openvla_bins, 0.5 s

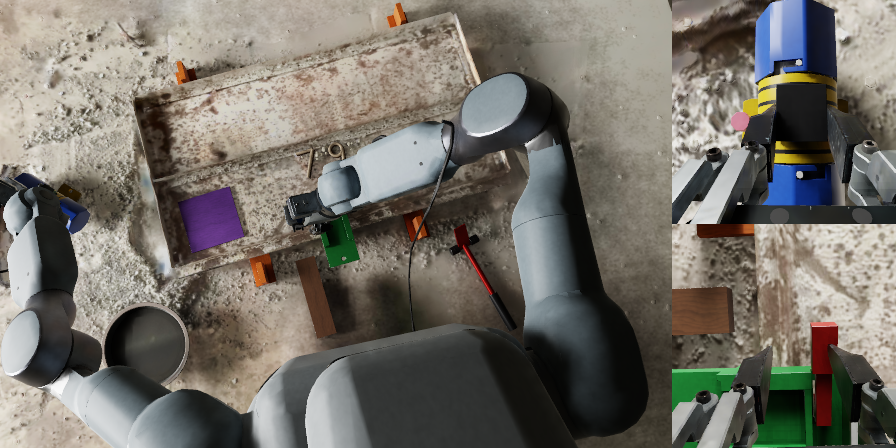R -64 -5 1236, -26 21 94, -28 -95 13, 40. L -719 -60 1257, -47 -13 87, 51 -85 14, 30. Camera 1331, 0 -16 -99

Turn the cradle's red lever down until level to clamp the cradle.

125 130 137 128 126 128 100 128 128 128 128 128 128 0
